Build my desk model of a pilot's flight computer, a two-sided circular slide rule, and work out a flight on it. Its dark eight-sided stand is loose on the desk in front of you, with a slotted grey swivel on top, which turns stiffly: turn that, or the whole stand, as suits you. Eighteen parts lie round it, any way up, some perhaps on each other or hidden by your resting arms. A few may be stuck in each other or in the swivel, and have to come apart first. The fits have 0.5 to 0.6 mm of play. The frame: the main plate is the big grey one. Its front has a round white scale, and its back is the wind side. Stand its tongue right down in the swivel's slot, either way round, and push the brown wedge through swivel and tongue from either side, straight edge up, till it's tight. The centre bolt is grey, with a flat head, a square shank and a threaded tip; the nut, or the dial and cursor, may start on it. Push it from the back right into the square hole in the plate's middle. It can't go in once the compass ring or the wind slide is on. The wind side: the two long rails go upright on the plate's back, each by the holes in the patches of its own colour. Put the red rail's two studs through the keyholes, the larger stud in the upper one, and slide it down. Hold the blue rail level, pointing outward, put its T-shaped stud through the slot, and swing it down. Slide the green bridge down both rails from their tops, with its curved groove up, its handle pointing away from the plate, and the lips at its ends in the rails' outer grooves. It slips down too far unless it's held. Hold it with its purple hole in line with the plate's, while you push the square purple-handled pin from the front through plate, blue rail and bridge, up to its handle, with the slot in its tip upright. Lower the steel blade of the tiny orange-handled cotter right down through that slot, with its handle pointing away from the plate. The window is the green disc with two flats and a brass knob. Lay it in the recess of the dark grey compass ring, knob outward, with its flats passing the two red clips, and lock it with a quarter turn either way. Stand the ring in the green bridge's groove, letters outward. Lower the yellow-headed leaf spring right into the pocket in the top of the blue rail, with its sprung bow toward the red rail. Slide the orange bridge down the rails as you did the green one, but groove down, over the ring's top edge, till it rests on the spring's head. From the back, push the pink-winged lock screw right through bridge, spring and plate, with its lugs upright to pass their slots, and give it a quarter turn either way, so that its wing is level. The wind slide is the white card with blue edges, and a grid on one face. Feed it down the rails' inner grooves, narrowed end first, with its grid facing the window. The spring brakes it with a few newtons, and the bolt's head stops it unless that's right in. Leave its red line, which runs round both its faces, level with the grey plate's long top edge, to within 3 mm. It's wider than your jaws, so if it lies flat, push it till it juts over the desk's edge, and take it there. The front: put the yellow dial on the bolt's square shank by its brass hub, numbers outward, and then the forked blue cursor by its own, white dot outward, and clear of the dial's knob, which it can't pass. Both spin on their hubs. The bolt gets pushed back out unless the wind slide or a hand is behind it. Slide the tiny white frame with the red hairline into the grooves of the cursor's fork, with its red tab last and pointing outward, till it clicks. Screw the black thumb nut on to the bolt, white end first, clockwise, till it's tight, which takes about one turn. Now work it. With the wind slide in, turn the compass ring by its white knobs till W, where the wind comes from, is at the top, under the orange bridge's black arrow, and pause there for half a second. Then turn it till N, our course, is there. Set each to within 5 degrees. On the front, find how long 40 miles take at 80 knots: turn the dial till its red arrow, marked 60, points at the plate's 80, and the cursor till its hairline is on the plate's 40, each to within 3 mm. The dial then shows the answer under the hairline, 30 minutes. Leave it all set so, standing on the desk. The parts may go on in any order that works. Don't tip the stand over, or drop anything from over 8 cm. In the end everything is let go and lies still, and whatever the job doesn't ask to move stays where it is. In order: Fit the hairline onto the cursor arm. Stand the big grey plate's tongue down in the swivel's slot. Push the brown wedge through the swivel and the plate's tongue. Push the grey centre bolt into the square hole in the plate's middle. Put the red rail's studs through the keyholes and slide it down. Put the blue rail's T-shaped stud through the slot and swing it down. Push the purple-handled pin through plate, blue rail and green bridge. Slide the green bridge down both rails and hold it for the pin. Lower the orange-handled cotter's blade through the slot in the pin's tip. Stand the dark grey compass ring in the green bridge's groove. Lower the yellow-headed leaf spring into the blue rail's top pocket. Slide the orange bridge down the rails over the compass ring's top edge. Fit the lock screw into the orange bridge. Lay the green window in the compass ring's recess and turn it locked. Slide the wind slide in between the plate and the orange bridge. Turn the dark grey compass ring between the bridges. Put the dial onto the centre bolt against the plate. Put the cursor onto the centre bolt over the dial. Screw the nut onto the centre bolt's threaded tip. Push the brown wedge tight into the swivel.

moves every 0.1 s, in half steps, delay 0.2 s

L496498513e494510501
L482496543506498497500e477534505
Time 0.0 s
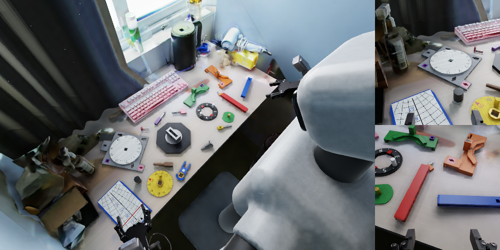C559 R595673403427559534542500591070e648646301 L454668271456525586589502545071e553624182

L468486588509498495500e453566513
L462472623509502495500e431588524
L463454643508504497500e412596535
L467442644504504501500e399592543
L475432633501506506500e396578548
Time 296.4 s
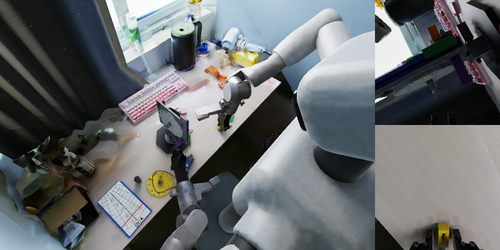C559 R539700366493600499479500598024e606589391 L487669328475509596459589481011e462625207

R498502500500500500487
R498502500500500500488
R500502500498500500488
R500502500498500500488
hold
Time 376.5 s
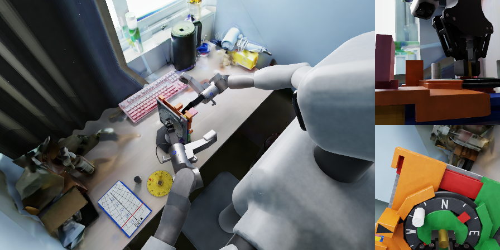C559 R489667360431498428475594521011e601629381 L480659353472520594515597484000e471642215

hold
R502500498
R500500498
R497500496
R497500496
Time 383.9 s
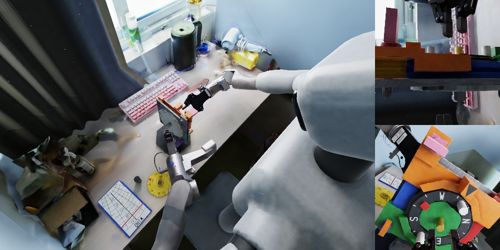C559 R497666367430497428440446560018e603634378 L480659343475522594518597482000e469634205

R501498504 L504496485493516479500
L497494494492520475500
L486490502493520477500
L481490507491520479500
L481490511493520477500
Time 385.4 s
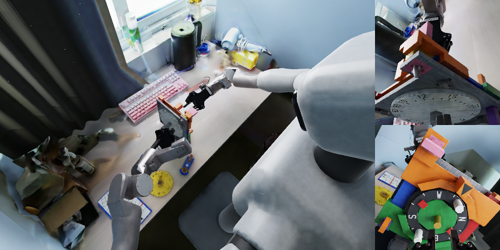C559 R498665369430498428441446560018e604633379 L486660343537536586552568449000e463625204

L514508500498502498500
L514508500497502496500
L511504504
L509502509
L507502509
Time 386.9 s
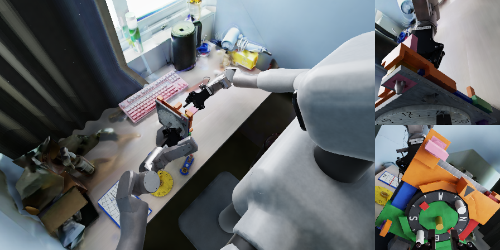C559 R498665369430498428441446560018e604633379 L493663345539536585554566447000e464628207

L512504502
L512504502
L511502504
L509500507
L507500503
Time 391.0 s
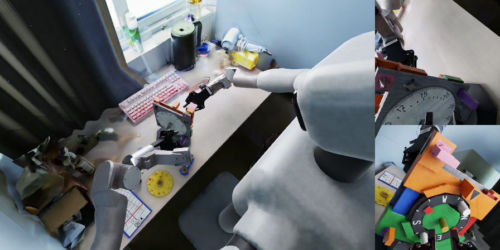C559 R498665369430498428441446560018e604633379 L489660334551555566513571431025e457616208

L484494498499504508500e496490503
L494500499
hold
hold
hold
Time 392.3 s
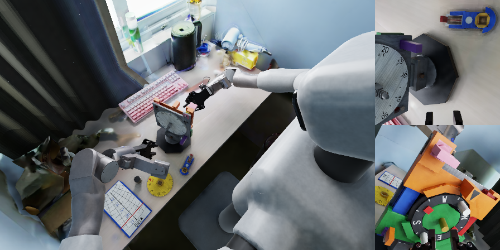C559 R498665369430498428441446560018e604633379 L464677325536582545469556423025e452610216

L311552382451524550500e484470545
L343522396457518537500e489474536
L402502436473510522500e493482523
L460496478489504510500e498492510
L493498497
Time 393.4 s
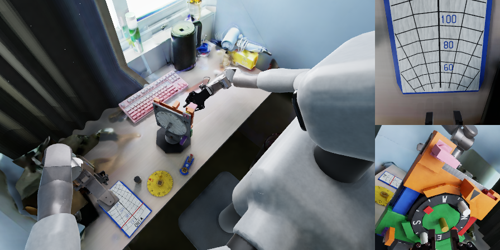C559 R498665369430498428441446560018e604633379 L417693296499600500437500423038e448603227

L501540504500500498505
L504534501
L506520501e499494506
L509508495e497484496
L512502488
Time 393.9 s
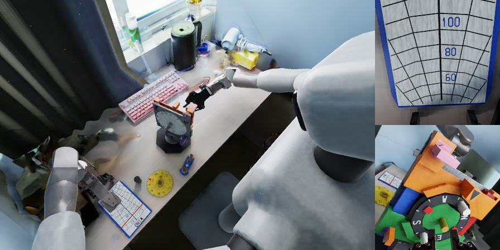C559 R498665369430498428441446560018e604633379 L417700296500600500437500423059e448605228

L523500480
L529500476
L530502473
L529502478
L522502485
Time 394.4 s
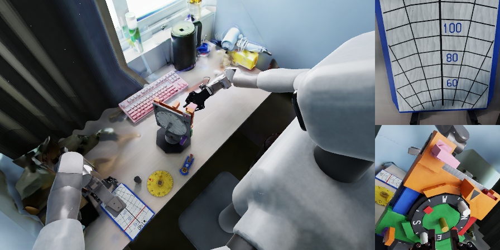C559 R498665369430498428441446560018e604633379 L422700292500600500437500423059e449603224

L515502490
L513502490e501486492
L507498493e499484496
L502492498
L496484503
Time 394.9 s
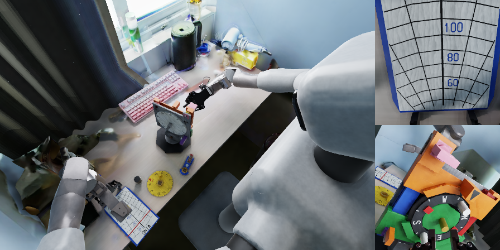C559 R498665369430498428441446560018e604633379 L426700289500600500437500423059e449601220

L496478503
L496480503
L497486505
L498492502
hold
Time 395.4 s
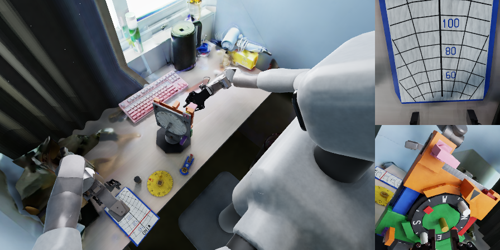C559 R498665369430498428441446560018e604633379 L425697289500600500437500423059e449599220

hold
hold
L503494506504498499500e501500494
L513480516512496498500e505502481
L523460531521490495500e511502462
L528434540529486494500e519500449
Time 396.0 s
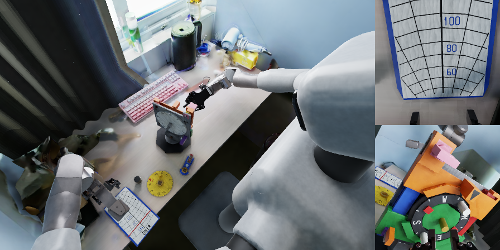C559 R498665369430498428441446560018e604633379 L426695290500600502437502422059e450599218

L525408543536482495500e525498434
L522384539540480496500e533494424
L518366528541480502500e541488419
L516354516539482506500e547480418
L521352505536484509500e551476424
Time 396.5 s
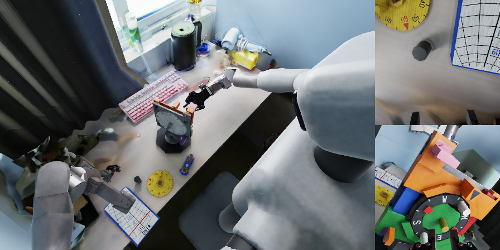C559 R498665369430498428441446560018e604633379 L432672300502595532450528418059e456598204

L524358496528486514500e553472432
L529372490522490515500e552470442
L532390487518494515500e549468450
L530418483510494515500e544466459
L528448486506496511500e534474473
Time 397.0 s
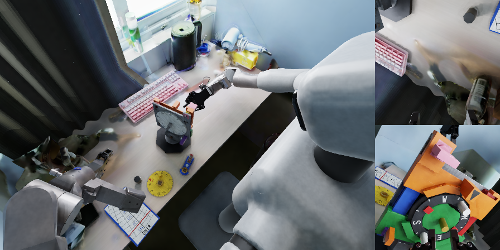C559 R498665369430498428441446560018e604633379 L438637300489583555457546423059e468592187

L519472491503498508500e520486485
L508488499e507494495
L502496502
hold
hold
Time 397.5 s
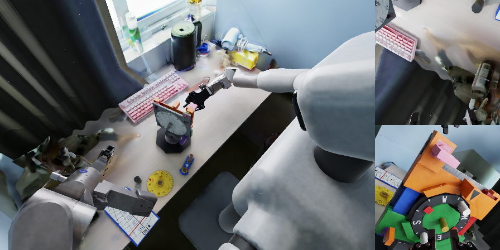C559 R498665369430498428441446560018e604633379 L443627298482579558455546423059e474587181

hold
L502502502e498500502
L509508509501502494500e493502505
L521518517500502486500e484504513
L534530525501500478500e477508520
L545540530500500470500e473514522
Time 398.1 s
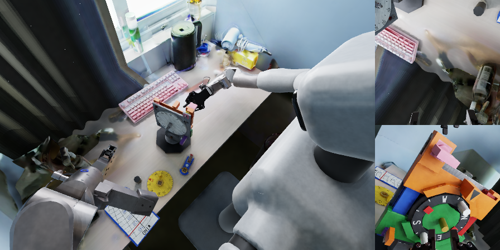C559 R498665369430498428441446560018e604633379 L444628299484579559456548424059e473588182

L555548532499500464500e468520527
L564552535498498458500e466528531
L576558537497498450500e467536533
L584558538496496444500e469544535
L594560533495492438500e475558534
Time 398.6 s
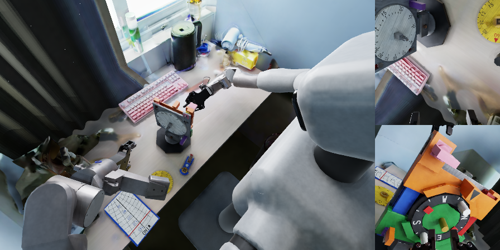C559 R498665369430498428441446560018e604633379 L458639307510580559475559423059e467593188

L601560528492490432500e484572531
L606558521487486425500e494580527
L606550519484484419500e505586523
L603542513484482417500e518592515
L598536508481480414500e535594507
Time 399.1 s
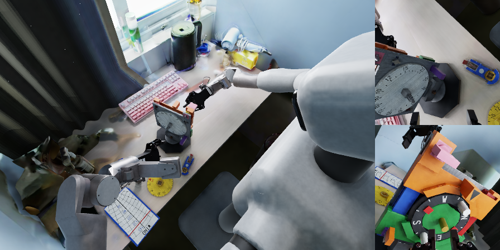C559 R498665369430498428441446560018e604633379 L484652315550565557519556419059e463609195

L591530503477478410500e552594498
L579526498474476409500e567590490
L566520494474474407500e584582481
L551520488472472407500e597570473
L538520480472472407500e608556468
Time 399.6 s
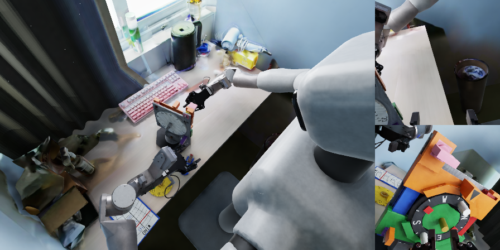C559 R498665369430498428441446560018e604633379 L507658317575524561562505422059e474631196

L524524474472470407500e618540462
L511530468473468411500e622524462
L500536460475468415500e624508461
L493540451478468418500e622494464
L487544441478466422500e620478466
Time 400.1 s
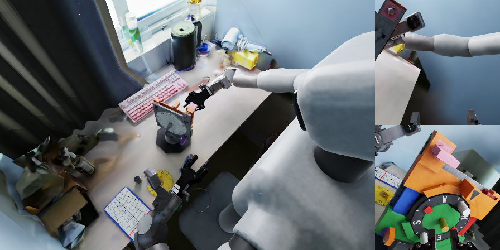C559 R498665369430498428441446560018e604633379 L513662311558482579555436446059e502642187

L486548433479466428500e615466469
L486550429480466436500e605458474
L487548425481466442500e594452480
L489544425484468450500e583450484
L491540427488472457500e569454490
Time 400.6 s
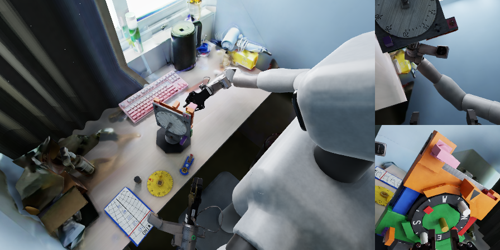C559 R498665369430498428441446560018e604633379 L508673294511473596509405472059e531634180

L494534434489474465500e558458495
L498526444490478473500e546464497
L500520458493486481500e532472499
L500512474497492490500e518486501
L498506488e508494501
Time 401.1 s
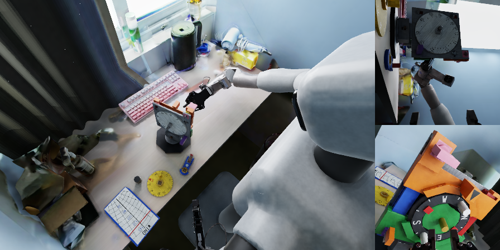C559 R498665369430498428441446560018e604633379 L507680280485481597488403479059e544625178

L499502496
hold
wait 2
L473518484496492501500e498504500
L405556443484474504500e486514500
L326590390473456510500e472524500
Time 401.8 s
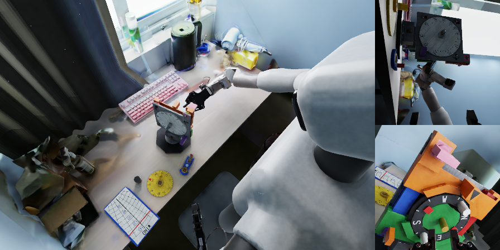C559 R498665369430498428441446560018e604633379 L506681277482483597486403480059e546624178

L286594350468444515500e464528501
L296572340470444517500e466526503
L365538382481462511500e476518502
L444514450493486505500e488508502
L489506492
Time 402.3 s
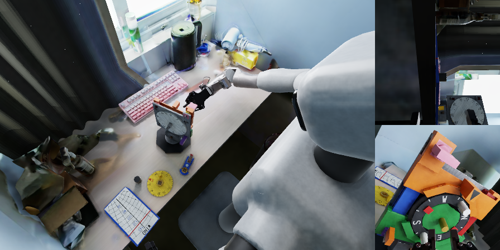C559 R498665369430498428441446560018e604633379 L463699247444498583499400497059e540629178

hold
hold
hold
L497500508500500500460
L492500513500500500460
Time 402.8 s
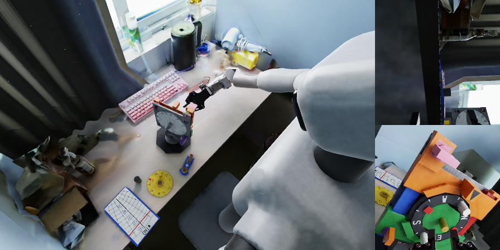C559 R498665369430498428441446560018e604633379 L459700243441499581501400499059e539630178

L487498518500500500470
L485498520500500500488
L487498520
L490498514
L492498511
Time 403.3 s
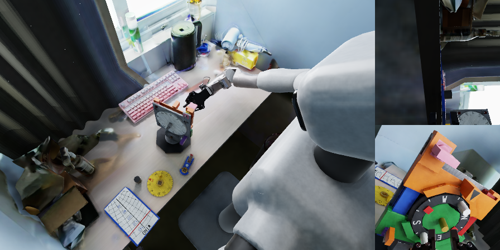C559 R498665369430498428441446560018e604633379 L456700246441500581500400500017e538631179

L492500511
L492500513
L494500511
L495498509
L495498509
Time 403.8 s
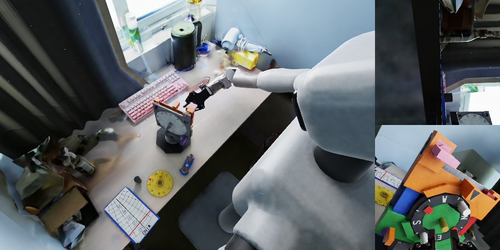C559 R498665369430498428441446560018e604633379 L454700249441500581500400500016e538632180

L497500507500500500484
L498500502500500500484
L498500502500500500494
hold
hold
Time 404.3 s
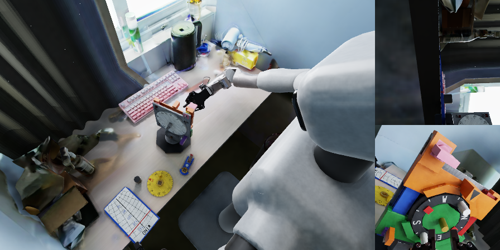C559 R498665369430498428441446560018e604633379 L454700250441499581501400500004e537633180

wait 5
L500494500
L500486500
L500480498
L499478496
L499486496
L500496498
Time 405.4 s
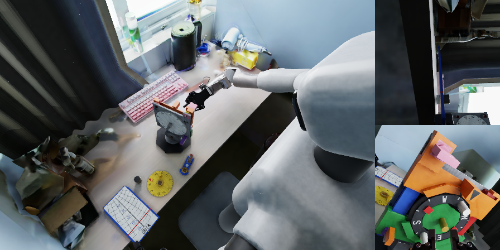C559 R498665369430498428441446560018e604633379 L453698250441500581500400500004e538631179

hold
hold
L496492503497502505497e500498498
L486474514491506520497e493498497
L470444531482510543497e487500496
L458414545477512562497e483500494
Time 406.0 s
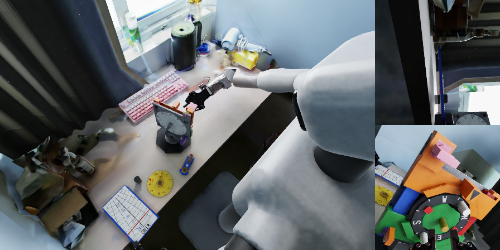C559 R498665369430498428441446560018e604633379 L453696251442500582504400502004e538630178

L456386555475514576497e479500495
L465366562475516589497e477500493
L479354566478516594497e475500494
L497352565482516596497e475500496
L517362558487516591497e477500495
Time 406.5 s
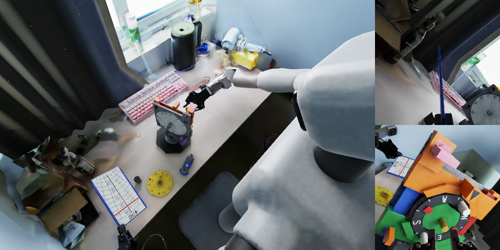C559 R498665369430498428441446560018e604633379 L445671264458487590564426519004e533630177

L527382549491514578497e479500497
L530410538495512561497e483500496
L521446521499508536497e490500498
L509478507500504514497e496500501
L502496502
